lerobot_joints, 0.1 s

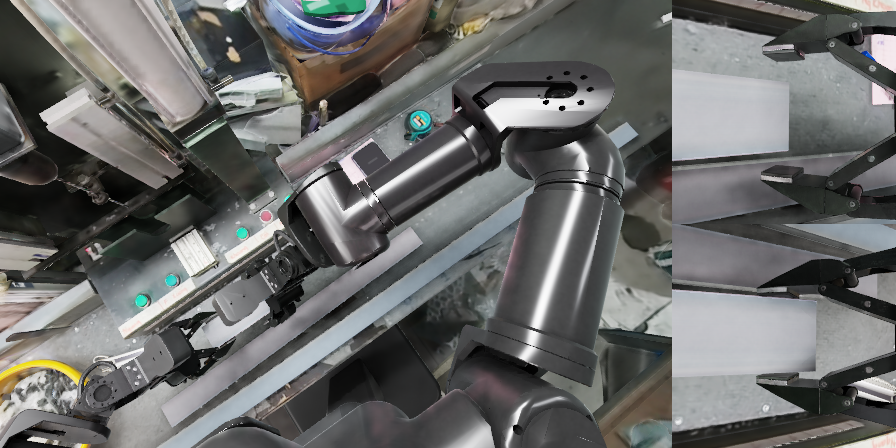R joints 90 -125 -69 -141 -70 38 5, 256 -14 113, -2 62 -79, 100 2 0, 73. L joints -17 59 -36 -153 29 67 -41, 252 70 115, 1 -62 -78, -100 -2 0, 50. Camera 192 -151 758, 17 -11 -98, -56 -83 0
{"right_j1.pos": 89.9, "right_j2.pos": -125.3, "right_j3.pos": -68.9, "right_j4.pos": -141.0, "right_j5.pos": -70.0, "right_j6.pos": 37.6, "right_j7.pos": 4.8, "right_grip.pos": 68, "left_j1.pos": -16.7, "left_j2.pos": 58.9, "left_j3.pos": -35.8, "left_j4.pos": -153.4, "left_j5.pos": 29.2, "left_j6.pos": 67.5, "left_j7.pos": -41.1, "left_grip.pos": 46}

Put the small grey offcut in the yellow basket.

{"right_j1.pos": 86.4, "right_j2.pos": -120.0, "right_j3.pos": -69.5, "right_j4.pos": -143.8, "right_j5.pos": -70.0, "right_j6.pos": 38.8, "right_j7.pos": 8.8, "right_grip.pos": 70, "left_j1.pos": -6.3, "left_j2.pos": 70.4, "left_j3.pos": -25.0, "left_j4.pos": -151.8, "left_j5.pos": 34.6, "left_j6.pos": 55.4, "left_j7.pos": -40.1, "left_grip.pos": 30}
